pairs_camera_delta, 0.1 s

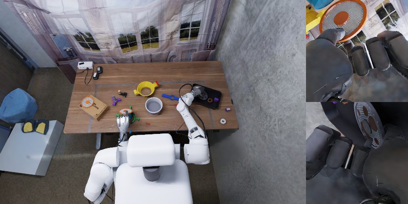R 416 -71 1501, 53 42 74, -61 79 -1, 32, tips -51 -146 231, -49 -187 232, -17 -148 130, 6 -146 128, 25 -145 122. L -200 87 1294, -22 -45 86, -29 -82 -50, 0, tips -67 164 211, -73 169 215, -37 148 124, -17 150 123, 3 155 118. Camera 1335, -1 -46 -89

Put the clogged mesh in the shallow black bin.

R: position x=-11 y=+6 z=+1 rotation rx=-0.3 ry=+0.0 rz=+0.0 grip=+3 index index_x=+0 index_y=+0 index_z=+0 middle middle_x=+0 middle_y=+0 middle_z=+0 ring ring_x=+0 ring_y=+0 ring_z=+0 | L: position x=+0 y=+0 z=+0 rotation rx=+0.0 ry=+0.1 rz=+0.0 thumb thumb_x=+0 thumb_y=+0 thumb_z=+0 index index_x=+0 index_y=+1 index_z=+0 middle middle_x=+0 middle_y=+0 middle_z=+0 ring ring_x=+0 ring_y=+0 ring_z=+0
